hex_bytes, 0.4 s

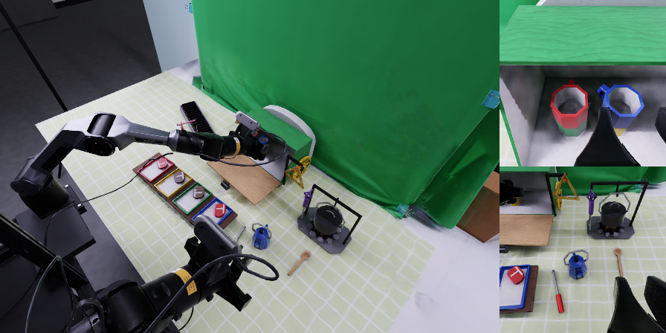R -13 481 200, 59 56 58, 70 -1 -71, 20. L 36 596 621, 62 52 59, 69 0 -72, 44. Camera 698, 0 75 66, 100 0 0

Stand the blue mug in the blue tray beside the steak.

800800800800800800CBE8397F78708008008008D7
